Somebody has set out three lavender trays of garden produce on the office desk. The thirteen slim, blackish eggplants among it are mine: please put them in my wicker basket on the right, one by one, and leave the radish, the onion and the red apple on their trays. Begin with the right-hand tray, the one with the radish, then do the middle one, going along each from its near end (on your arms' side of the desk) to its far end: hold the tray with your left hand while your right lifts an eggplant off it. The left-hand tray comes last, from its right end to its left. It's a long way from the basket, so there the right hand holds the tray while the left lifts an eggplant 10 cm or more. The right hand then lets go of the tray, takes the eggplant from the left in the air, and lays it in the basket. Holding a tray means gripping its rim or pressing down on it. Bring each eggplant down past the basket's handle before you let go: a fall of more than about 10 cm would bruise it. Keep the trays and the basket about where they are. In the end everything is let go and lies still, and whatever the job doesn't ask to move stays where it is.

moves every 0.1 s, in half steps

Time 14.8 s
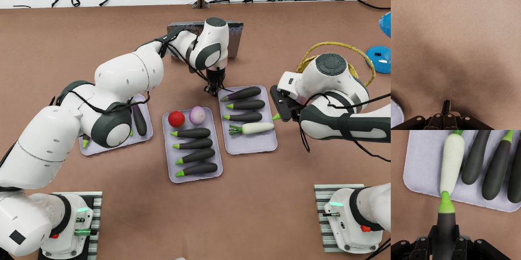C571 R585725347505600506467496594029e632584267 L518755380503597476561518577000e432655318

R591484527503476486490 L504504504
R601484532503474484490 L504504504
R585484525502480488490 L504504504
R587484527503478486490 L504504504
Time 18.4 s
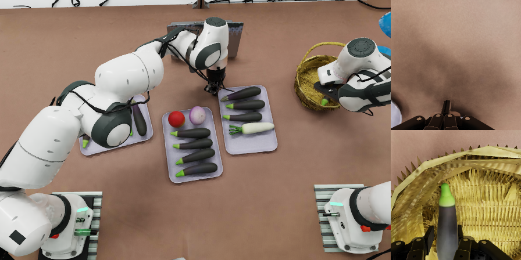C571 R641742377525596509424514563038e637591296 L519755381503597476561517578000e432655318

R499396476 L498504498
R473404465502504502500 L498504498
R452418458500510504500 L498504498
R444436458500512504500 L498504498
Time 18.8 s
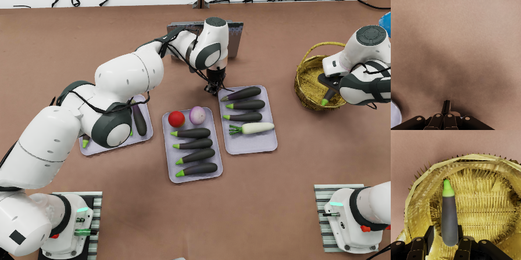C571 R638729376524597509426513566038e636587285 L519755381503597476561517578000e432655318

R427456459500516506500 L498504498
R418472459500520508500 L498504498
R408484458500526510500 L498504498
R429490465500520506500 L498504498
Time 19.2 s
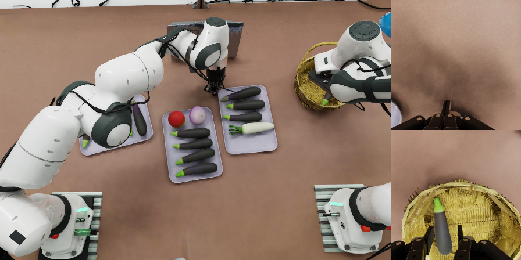C571 R625725372520598506431510572038e635586280 L519755381503597476561517578000e432655318

R429490467502522506500 L498504498
R427488469502524506500 L498504498
R415486467502528508500 L498504498
R433484471500522504500 L498504498
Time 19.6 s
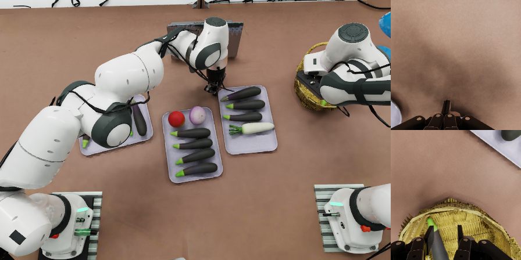C571 R614726369516599504439507579038e633586280 L519755381503597476561517578000e432655318

R429484475500522504500 L498504498
R425486477502524506500 L498504498
R415490475502528508500 L498504498
R431492477502522506500 L498504498
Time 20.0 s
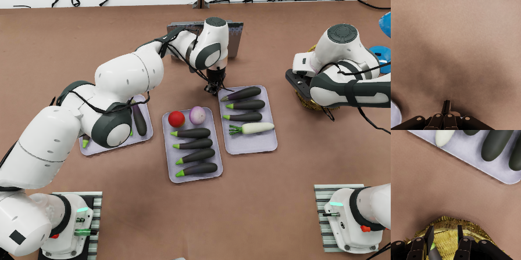C571 R602725366512599502448505585038e631586279 L519755381503597476561517578000e432655318

R429496477500524506500 L498504498
R423500479500526506500 L498504498
R413504479500528508500 L498504498
R429506483498522506500 L498504498
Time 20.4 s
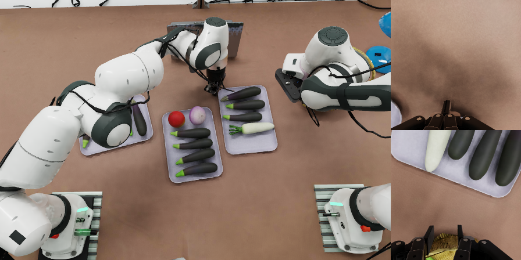C571 R591724362508600502457502590038e630586279 L519755381503597476561517578000e432655318

R425512485498522506500 L498504498
R418518487498524506500 L498504498
R407522484498528508500 L498504498
R422520489498522506500 L498504498
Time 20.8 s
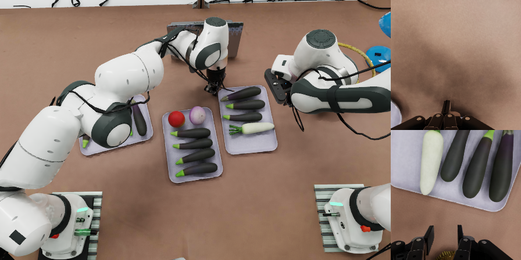C571 R580725359505600500467502594038e628586280 L519755381503597476561517578000e432655318

R418522489500524508500 L498504498
R414524491500526510500 L498504498
R402526488500528510500 L498504498
R420522491500522508500 L498504498
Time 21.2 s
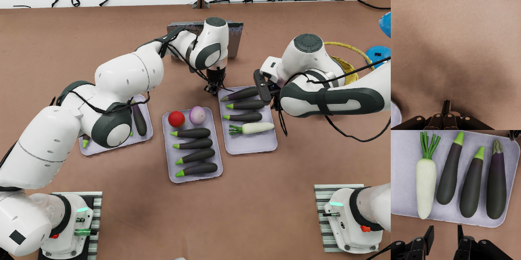C571 R569727357500600499478501597038e625588284 L519755381503597476561517578000e432655318

R416522491500522508500 L498504498
R412524491500524510500 L498504498
R406524488502528510500 L498504498
R418522491502522508500 L498504498
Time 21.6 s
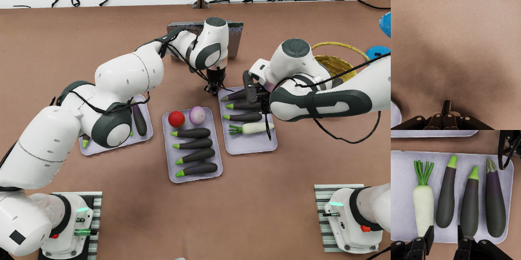C571 R559729355496600499487500599038e622589286 L519755381503597476561517578000e432655318

R426522491500520508500 L498504498
R436520494500518508500 L498504498
R442518496500518506500 L498504498
R448516494500516506500 L498504498
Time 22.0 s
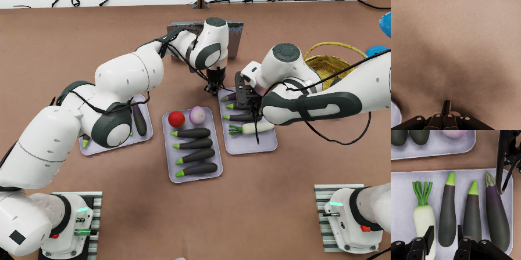C571 R550731353493600499496501600038e619591289 L519755381503597476561517578000e432655318

R452514494500514504500 L498504498
R458512496502512504500 L498504498
R464512497502510504500 L498504498
R466512499502510504500 L498504498
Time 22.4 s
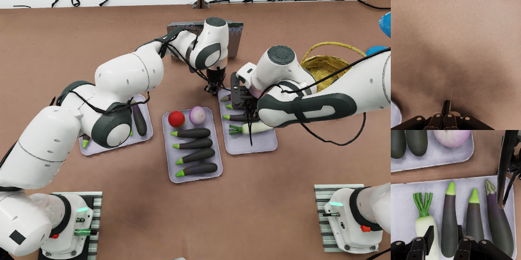C571 R545732352491600499500501600038e618591290 L519755381503597476561517578000e432655318

R468512497502510504500 L498504498
R468512497500510504500 L498504498
R472510497500508502500 L498504498
R476510499500506502500 L498504498
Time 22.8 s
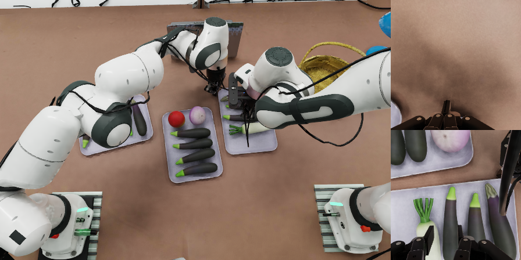C571 R543732351490599500502501600038e617592291 L519755381503597476561517578000e432655318

R482510501 L498504498
R484508501 L498504498
R486508501 L498504498
R486508499 L498504498
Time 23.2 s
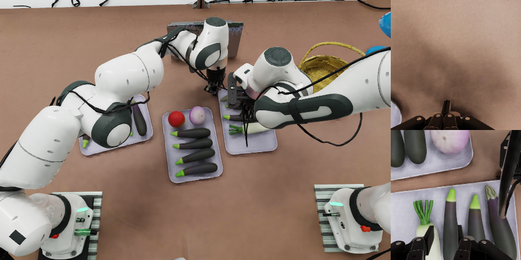C571 R542732351490599500503501600038e617592292 L519755381503597476561517578000e432655318

R488508500 L498504498
R492506502 L498504498
R498504504 L498504498
R502502506 L498504498
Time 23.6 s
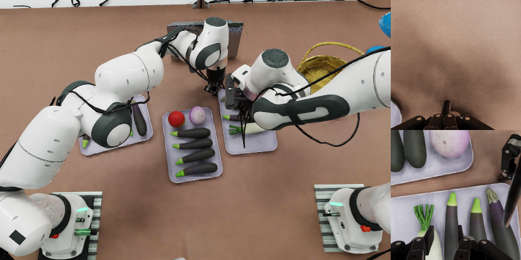C571 R540733351489599500504501600038e616593292 L519755381503597476561517578000e432655318

R504500504 L498504498
R504498502 L498504498
L498504498
L498504498
L498504498
L498504498
L498504498
L498504498
L498504498
L498504498
L498504498
R530496503500492496507 L500482500
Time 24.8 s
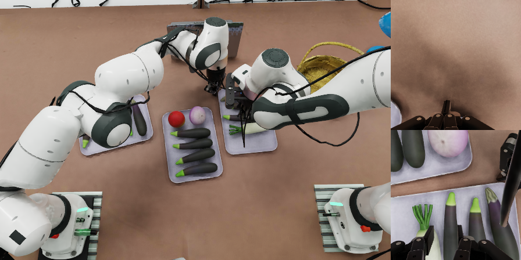C571 R540734352489599500505501600038e616593293 L519755381503597476561517578000e432655318

R556494506500484492507 L500462504
R584492509498476488507 L502450506502504498500
R606488510499472484500 L504438508502508496500
R618482510499470482500 L504430506504512496500
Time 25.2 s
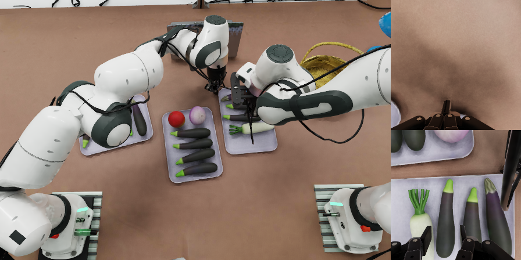C571 R549734354494600498495501600045e617592292 L520753382505597477563515577000e432655318

R594482504499476486500 L500434502502510498500
R594480500498476488500 L496440498504514496500
R598482500499474486500 L494446494506518492500
R610482502497470484500 L494450492508522490500
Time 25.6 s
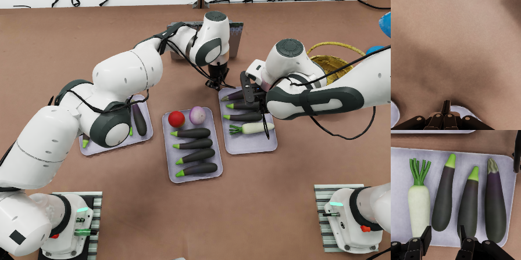C571 R560732357499600498483502599045e621591290 L522749385508598481569509572000e431653318

R592484500497476486500 L486454487504518494500
R594484500497476486500 L487456483504520494500
R598484500499474486500 L488458488506522494500
R608482502497470484500 L492460488508524492500
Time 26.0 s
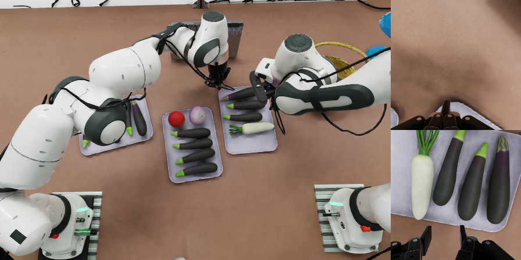C571 R572731359506600497472504596045e623589289 L523748385512598483576502565000e430649318

R590484499498476488500 L490462488506520494500
R592482500496476488500 L490464488506520494500
R596482500497472486500 L490462490508522494500
R608482502497470484500 L492462490510526492500
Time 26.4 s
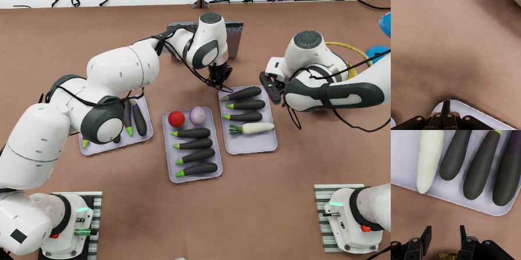C571 R584730362512599497461507592045e626588287 L525748386516598486582495558000e429647318

R588484499496476488500 L488462488508520496500
R590486499496476488500 L488462488508522496500
R596486502497472486500 L488462490510524496500
R608486504497470484500 L490464492512526492500
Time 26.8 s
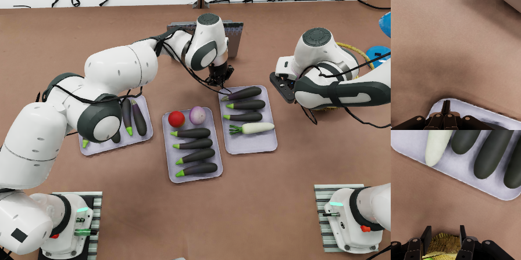C571 R595729365518598499451510586045e628588286 L527747387520597488586488549000e428645319

R588488499496476488500 L488464490510520496500
R588490501496476488500 L488464490510522496500
R592490503497474486500 L488464490510524496500
R602492508497470484500 L492462490512526494500
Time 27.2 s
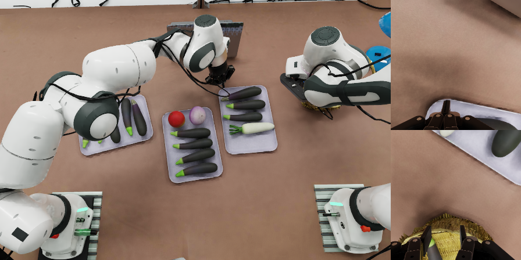C571 R607729368524597500442514580045e630588286 L528747388524597490590481539000e427644319

R584492503496476488500 L490464488510520496500
R586494505494476488500 L490464488510522496500
R588494509496474488500 L490462490510524494500
R596498514497470486500 L492462490512526492500
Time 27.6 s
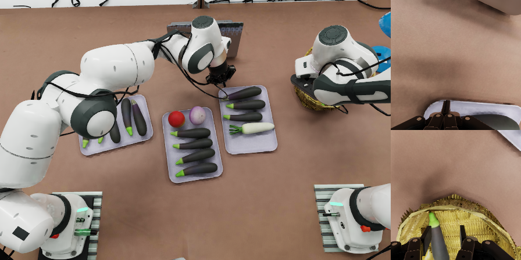C571 R619729371530595502434519573045e631587286 L529747389529595492592474529000e425643320

R578500507496476488500 L490462490510522496500
R568504507496478492500 L491468486508520496500
R558506506496480494500 L493470484508520498500
R554508506496480494500 L497470482508520498500
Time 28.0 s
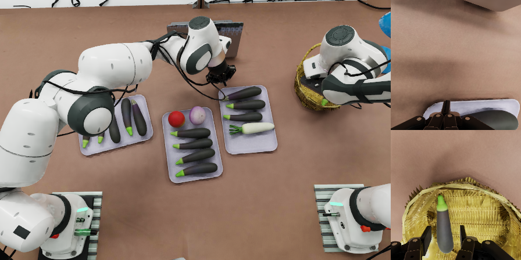C571 R627729373534594504429523567045e633587287 L530747390532594493593470522000e424643321

R550510506496482494500 L497472482508518498500
R542510504496484496500 L497472484508516498500
R530512499496490498500 L499478486506512500500
R520512495498492498500 L499482486504510500500
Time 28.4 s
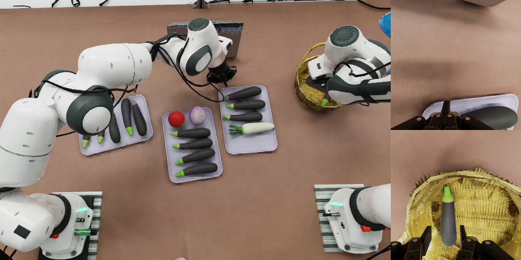C571 R633728375537593506426525562045e634587287 L531747389534594494593467515000e424643321

R514512493498494500500 L503486486504508502500
R510512492 L507490486504506502500
R510512492 L508492488504506502500
R510512492 L510490490504506502500
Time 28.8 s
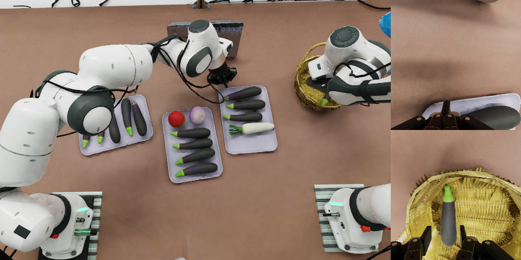C571 R633729375537593506425525561045e634587287 L532749388534594493593467513000e424644321

R512510492 L508484492504506502500
R510510492 L508480494504506502500
R506506496 L506476496504504502500
R500504498 L506474496
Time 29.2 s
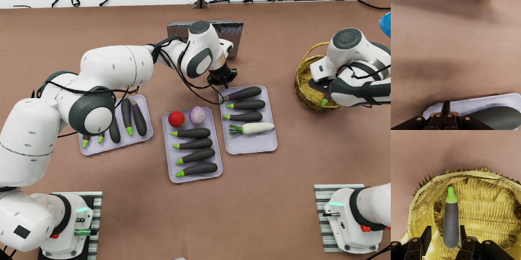C571 R635730374536593506425526560045e634587287 L532750388534594493593467513000e424645321

L506474494
R496500500 L504476494
L502478494
L498484494
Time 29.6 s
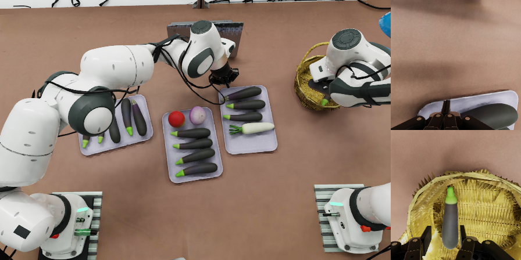C571 R634730374536593506424526560045e634588287 L534748388535594494594466510000e424645321

L492488496
L490492496
L490494494
L490498494
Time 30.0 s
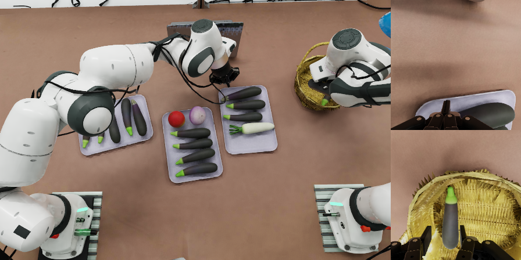C571 R635730374536593506424526560045e634588287 L534746388534594495594467510000e424644321

L490500494
L492502496
L494502496
L496500498
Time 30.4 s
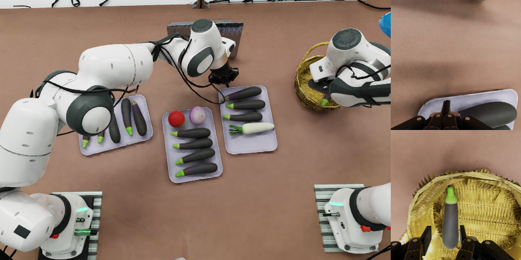C571 R635730374536593506424526560045e634588287 L533747388533594494594467511000e424643321

hold
hold
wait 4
R502512504500502498500 L504510500
R504522506 L508518498
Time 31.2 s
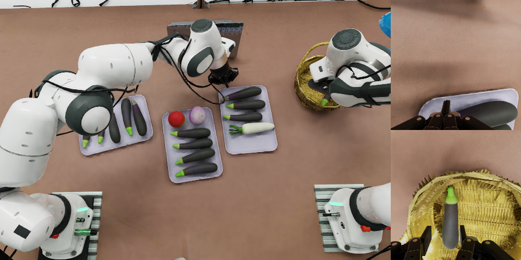C571 R635730374537593506424526560045e634588288 L532746387533594494594468511000e424643321

R506532512500504496500 L508524500
R505538518500504494500 L510528502
R511554524 L510526504
R517570525 L512526506
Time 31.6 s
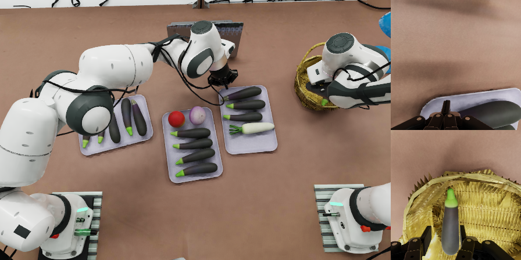C571 R636736374539592505425529560045e633590293 L532748386532594493594468511000e424643321

R523574521 L512522508
R527572517 L514522511
R527560515 L514520511
R523546515 L514520513
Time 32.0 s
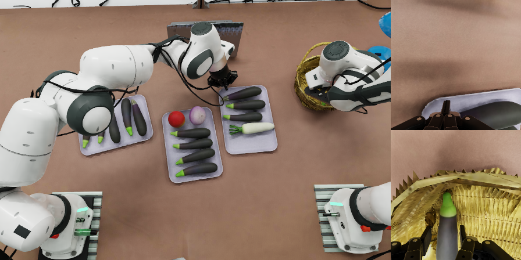C571 R640746375540592504425530560045e634594302 L532750386532594493594469511000e424644321

R519534515 L514522513
R516526513 L514522513
R512518512 L515522515
R510510512 L515522515504500496500
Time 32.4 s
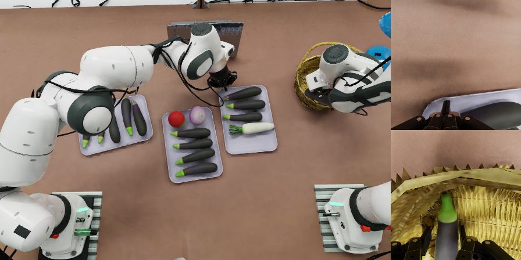C571 R642750375540592504425530560045e634596305 L531751385532594492594469511000e424644321

R508504512506502502460 L515520515504500496500
R506504510504502502460 L517518517504500496500
R506502508504502502460 L517516517506500496500
R506502506504502500468 L517514519506500496500
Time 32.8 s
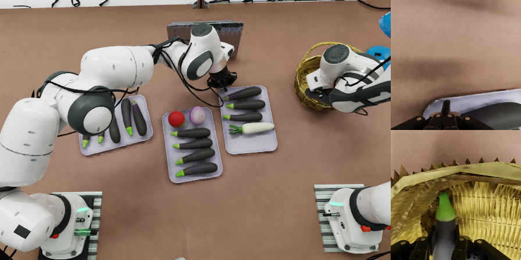C571 R642750376539592505425529560029e634596305 L531751385532594492594469511000e424645321

R504502506504502500471 L517514517506500496500
R504502504502502500471 L517514517504500496500
R502500502502502500471 L515514515
R502500500 L512514512
